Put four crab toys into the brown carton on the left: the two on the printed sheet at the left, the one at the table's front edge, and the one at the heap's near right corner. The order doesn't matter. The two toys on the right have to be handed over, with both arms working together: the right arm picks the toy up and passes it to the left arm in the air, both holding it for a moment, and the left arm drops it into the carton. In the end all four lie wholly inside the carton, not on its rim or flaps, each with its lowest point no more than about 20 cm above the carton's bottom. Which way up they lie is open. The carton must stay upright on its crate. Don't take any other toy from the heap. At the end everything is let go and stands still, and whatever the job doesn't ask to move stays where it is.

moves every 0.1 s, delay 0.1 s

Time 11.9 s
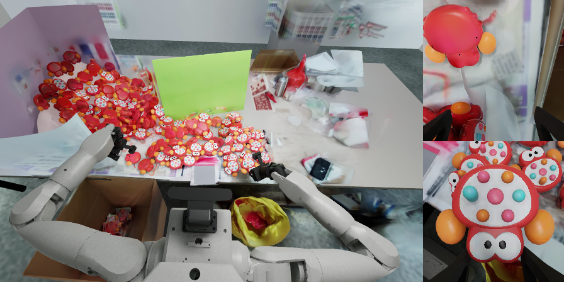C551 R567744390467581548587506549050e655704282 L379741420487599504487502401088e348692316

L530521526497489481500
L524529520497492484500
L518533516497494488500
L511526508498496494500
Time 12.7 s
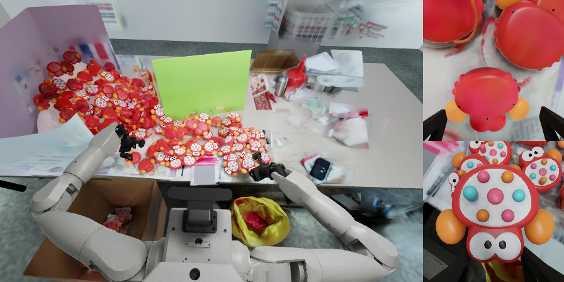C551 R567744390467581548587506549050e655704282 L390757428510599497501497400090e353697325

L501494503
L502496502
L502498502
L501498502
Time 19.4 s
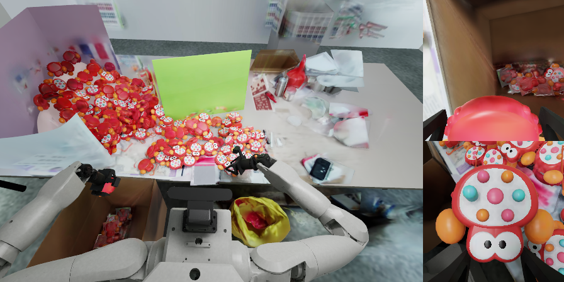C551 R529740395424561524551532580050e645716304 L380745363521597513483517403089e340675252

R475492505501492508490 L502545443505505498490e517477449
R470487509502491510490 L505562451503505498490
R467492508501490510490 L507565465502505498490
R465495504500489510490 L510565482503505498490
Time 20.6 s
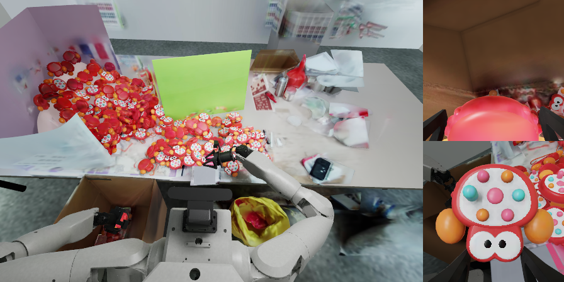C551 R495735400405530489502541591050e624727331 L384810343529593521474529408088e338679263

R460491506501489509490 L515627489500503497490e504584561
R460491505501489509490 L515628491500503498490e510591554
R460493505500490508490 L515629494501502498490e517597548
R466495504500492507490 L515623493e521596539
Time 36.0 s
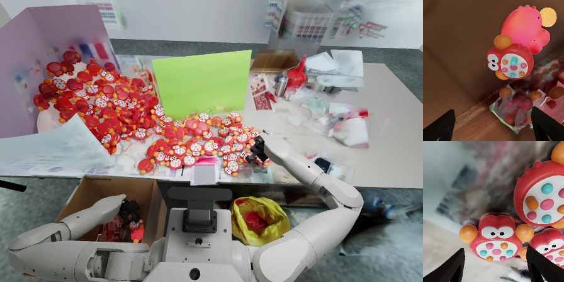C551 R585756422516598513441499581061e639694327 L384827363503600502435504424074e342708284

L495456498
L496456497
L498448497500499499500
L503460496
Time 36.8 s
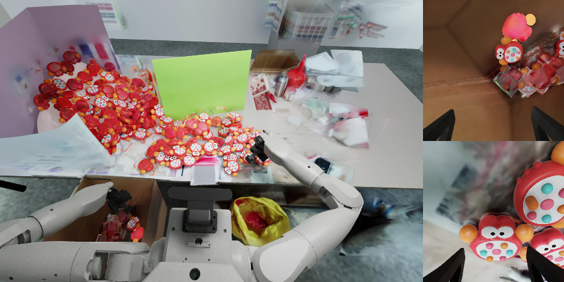C551 R585756422516598513441499581061e639694327 L384786362506600504436506423074e338674277

L497428505e507444488
L500431503e509449489
L505434502499499501500
L507438502498498502500
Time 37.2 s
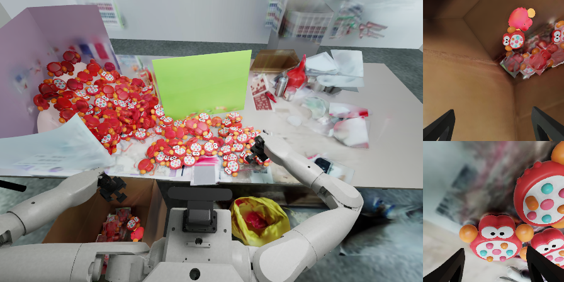C551 R585756422516598513441499581061e639694327 L383757364503600504438505421074e340658274

L518438517500498502500
L523441523500497502500
L526466524500497500500
L522489517499498499500
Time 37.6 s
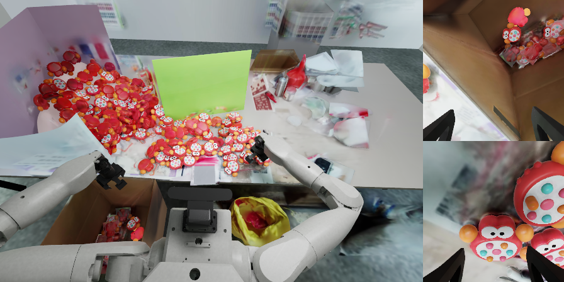C551 R585756422516598513441499581061e639694327 L391732373500600508440506420074e340657275

L524498519497497499500
L527503524497496500500
L533503533499496500500e510651559
L536512536498494500500e517640566
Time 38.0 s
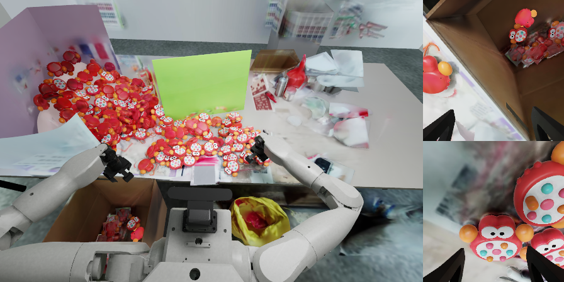C551 R585756422516598513441499581061e639694327 L397731378498600506441503419074e339674283

L542515544498493500500e523622574
R500504502500503500500 L550520555499493500500e530609585
R501506503500506500500 L557523566499492501500e536593595
R501513503500507500500 L564535577499492502500e543586605
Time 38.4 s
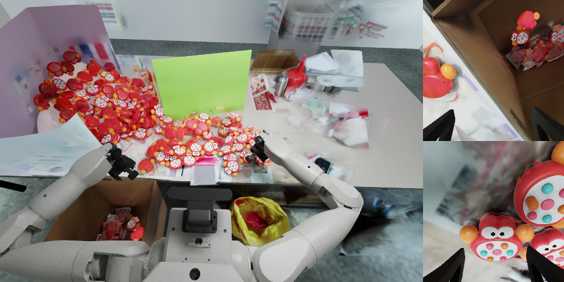C551 R586756422517598512444499583061e639694328 L399737383498600504445502416074e340692291

R501519503499506500500 L570547587498492503500e552582614
R500520502499504500500 L571552589498492504500e554572613
R500518502e497513501 L570555589498493504500e556562610
R500511502e498511500 L565547580498495504500e550545599
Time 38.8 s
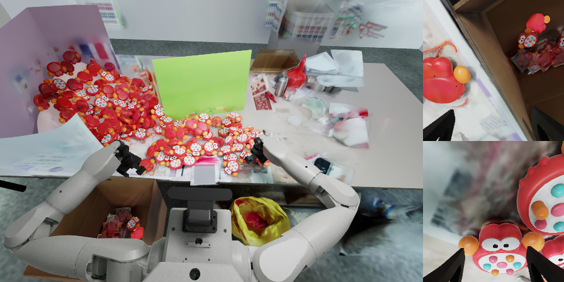C551 R587763423518598510449501586061e638697328 L405745393498600502451501413074e345705302

R500508500 L558539569499496505500e544530587
R499504500 L549528556499498504500e536519571
L539518544500499504500e529512556
R499499502 L529509532500499503500e521506540
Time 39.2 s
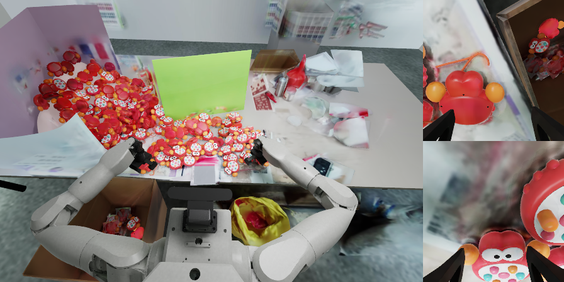C551 R587765423518598509449501586061e638699328 L415755405496600500454498411074e352712316

L518502519e513502525
L508497508
L499497501
L497500499
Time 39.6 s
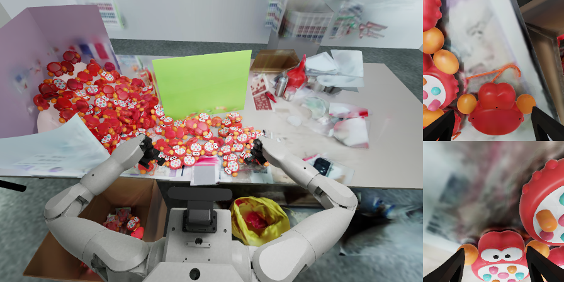C551 R587765423518598509449501586061e638699329 L421755410495600501453499412074e357713324

L499502498
L499502498
L499501499
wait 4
R500502501 L499505499500501499493
R501503502500501500500 L498510499499502499493
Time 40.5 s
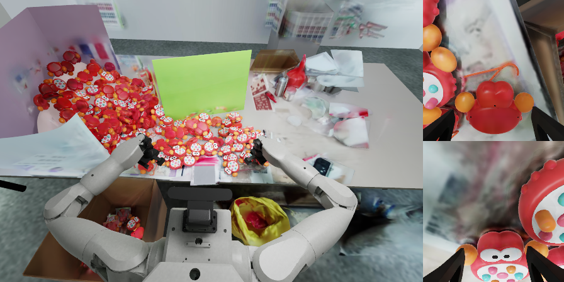C551 R587765423518598510449501586061e637699329 L420755410495600501454498411071e357713324

R501506502 L497517498499503499495
R501509501 L498522499499503498500e496494496
R501511500 L499525498e496493497
R502511499 L496521499
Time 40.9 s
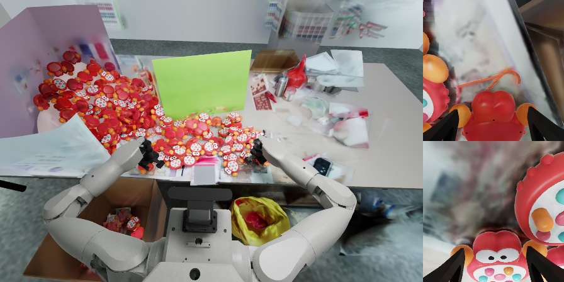C551 R587767424518598510450500586061e637699329 L420766407496600497451495413066e356713323

R501510499500501500500 L498511505
R501510499 L499513503
R501507499 L501511501
R501505498 L501509500e499495501
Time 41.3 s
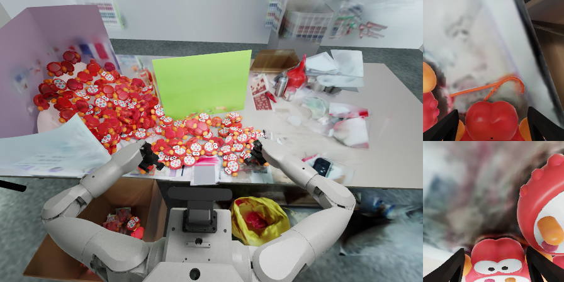C551 R588770424517598510450500587061e637700329 L418768410497600500452498412066e356713322

R500503498 L502505500e498493501
R500502499
L500493505
L500497502
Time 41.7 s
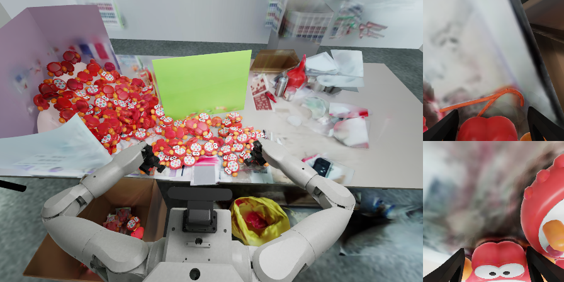C551 R588770424518598510450500587061e637701329 L419771409496600499451497413066e355712322

hold
hold
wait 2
R500500500500500500474 L501500500500500500469
R500500500500500500474 L501500500500500500469
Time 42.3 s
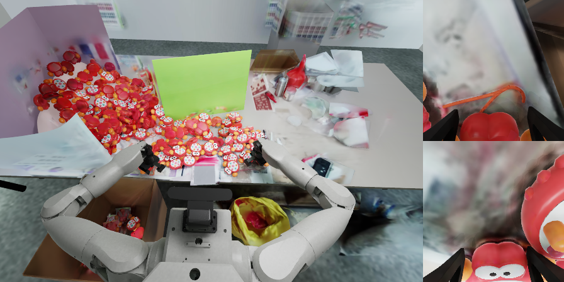C551 R588771424518598510450500587052e637701329 L419771409496600499451497413054e355712322

R500500500500500500484 L500500500500500500482
R500500499500500500484 L500500500500500500487
R500500500500500500484 L500500500500500500487
L500500500500500500487
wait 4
R500494500 L500492500
R500488500 L500484500
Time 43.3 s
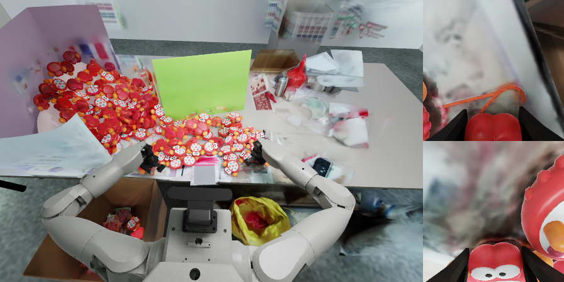C551 R588771424518598510451500587051e637700329 L419771409497600499451497413049e355711322

R499469501 L495461497
R499454499 L490441494
R491439502503496503490 L478437481501501499490
R488435503505494505490 L468443470
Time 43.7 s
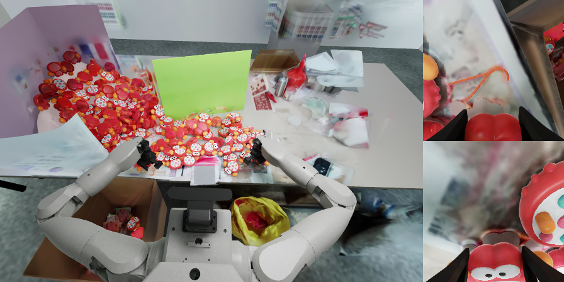C551 R585758423517598510449500586051e638697329 L417752406498600499450499413049e351705318

R479447496505491507490 L460465451499500499490e471463445
R470458491506488509490 L458482442498499499490e472462433
R462469488506485510490 L462498432497499497490e475463423
R461476488506485511490 L462505424498499497490e479460412
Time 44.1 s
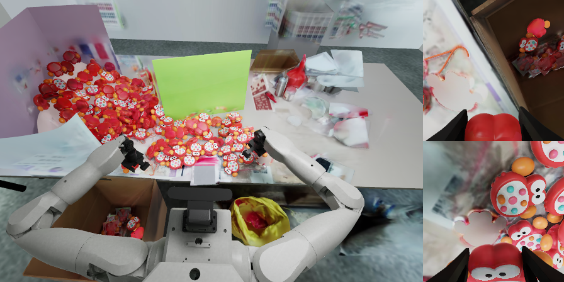C551 R573740422503598520437486576051e640692327 L404744390500600497450497414049e343694302

R462482488506485511490 L464516416498498496490e484456405
R462484488507485511490 L464525409498498496490e489450399
R461486488507485511490 L468537404498497496490e495447400
R477495491503491506490 L475536417496498497490e499455419
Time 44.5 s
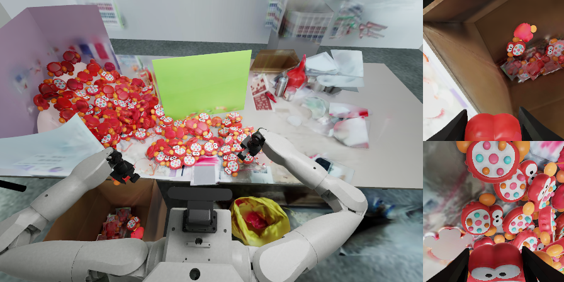C551 R557733419483594529426469559051e641692325 L396747374503600498450500413049e339685282

R477496491503490506490 L478543412496497496490e503452422
R468493491505487509490 L481551412496497496490e507452429
R458491487506485511490 L484558411496497496490e510454437
R457492485506485511490 L488565414496497496490e510460451
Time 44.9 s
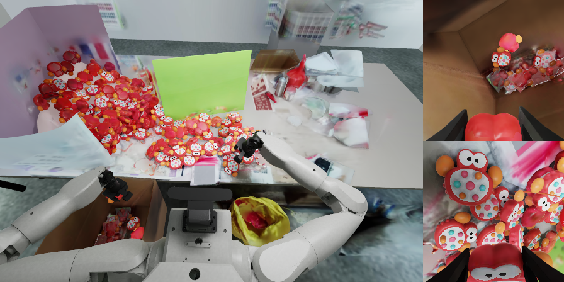C551 R545731415469590531421457544051e641694325 L391762353508600496452500412049e338674264

R457493486506484511490e495514503 L491567420496497497490e509469467
R457495486506484510490e494517505 L496564432495497497490
R455499485505484510490 L499557449496498498490
R453500483505484510490 L504557462498498498490
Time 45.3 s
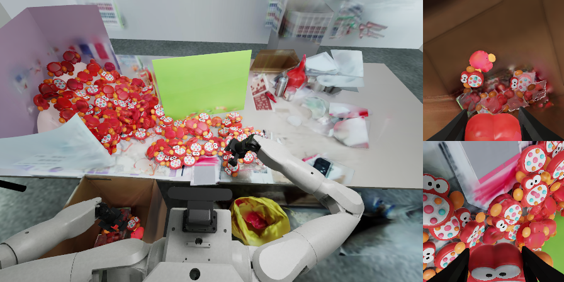C551 R528728412450581531422442523051e639698326 L388787325513599491456498410049e340667255

R454497484506484511490 L504560465499498498490
R453497485506484511490 L505563466498499498490
R453496485506484511490 L507565465497499498490e493525533
R451496484506484511490 L508566472497499498490e494533537
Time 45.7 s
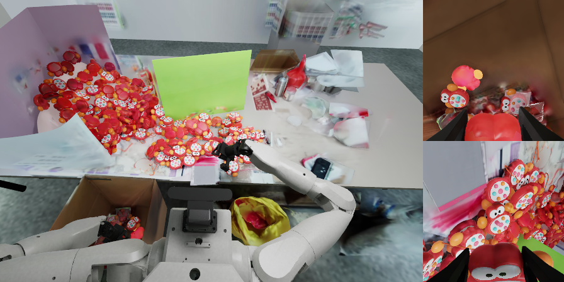C551 R510727407432569525429430500051e635703331 L389809313516598490459497409049e339673261

R450497483506484510490e478526516 L508575472498498498490e495544537
R449498483506484510490e474529517 L509591464496498498490e498560538
R446501482505484511490 L510601460495498499490e501572536
R447504481505484510490 L515602467496499498490e506580532
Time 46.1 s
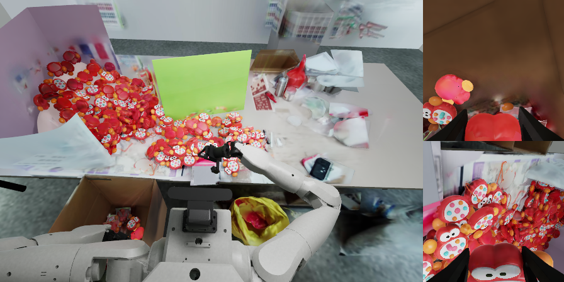C551 R490725401419556515442422478051e626712337 L389830307518598489461497408049e338685270

R447501482505485510490 L514601475496499499490e511584527
R455500484504487509490 L510592482497499500490e514578521
R463501486504489508490 L509586481496499500490e517574515
R477501492502493505490 L509568481496500499490e515559509
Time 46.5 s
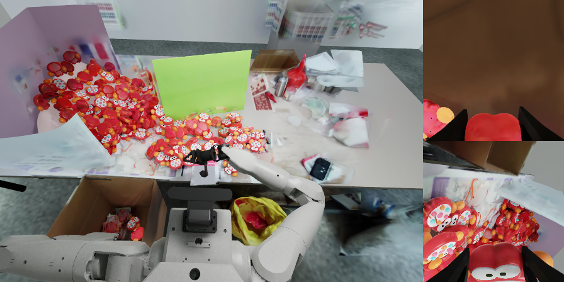C551 R471726396411545503457418462051e617719343 L390854304518598488462495408049e340703277

R488502496501497502490 L509547485497500499490e512541504
R497500500 L507522491
L504504496
R500498500 L496499502
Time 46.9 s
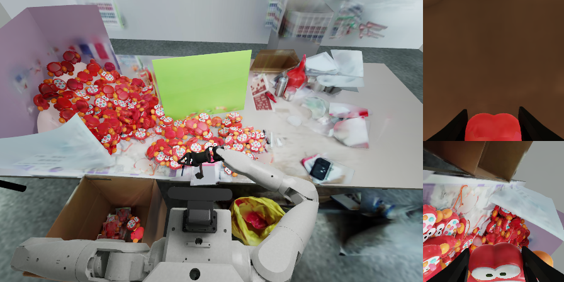C551 R468727394410544501460417461051e613721345 L394866299519597484462492408049e343715279

R500498500 L496499502
hold
hold
hold
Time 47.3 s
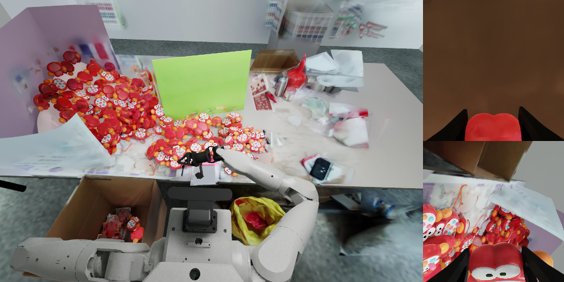C551 R468727394410543501460417460051e613721345 L393866299519597484462492408049e343715278

hold
L501493501500500500520
L501486501500500500520
L499463503500501500517
L499445505
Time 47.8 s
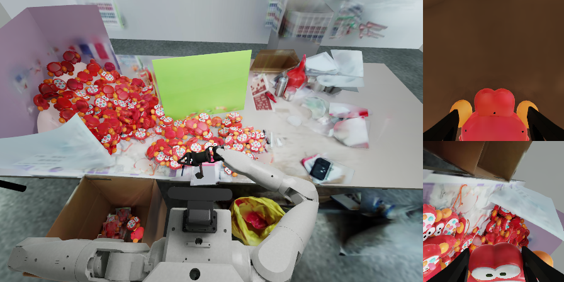C551 R468726394410543501460417460051e613721345 L394860300520597484461493408068e342709278

L497432510500502500500
L493455508
L497454507500502500500
L501470503
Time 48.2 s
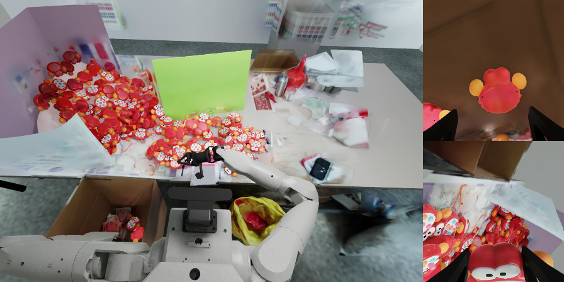C551 R468726394410543501460417460051e613721345 L391840304518597485459493409068e338693274

L508454506499504497500
L500440514500505498500
L502425523501506498500
L501424523501506499500
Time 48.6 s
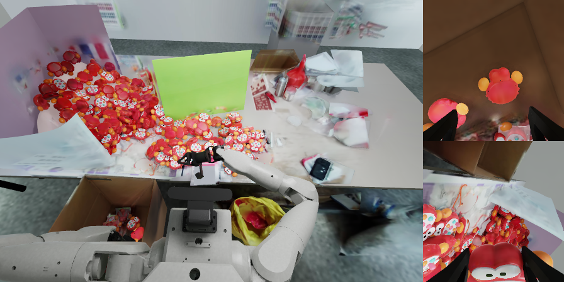C551 R468726394410543501460417460051e613721345 L395819308521596482452494412068e338679271

L506428524502507498500e505448491
L508431525503508497500e506452493
L510433524502509497500
L511435520500508497500
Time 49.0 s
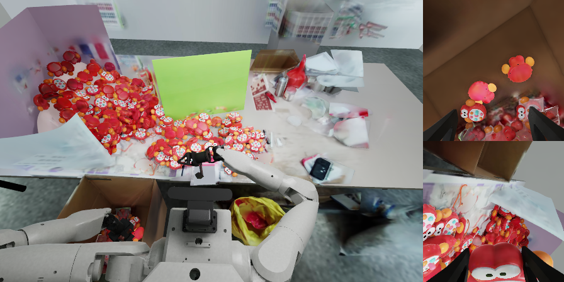C551 R468726394410543501460417460051e613721345 L399791319523596483443499418068e339662267

L513436532503508497500
L515437539506509497500
L518441538506510497500
L520443539506510496500
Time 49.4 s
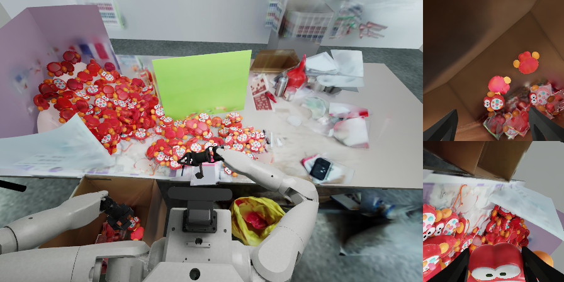C551 R468726394410543501460417460051e613721345 L404766333525596485433506426068e341655265

L523445543506510496500
L525448544507510495500
L528452547508511494500e492529525
L527457545507510495500
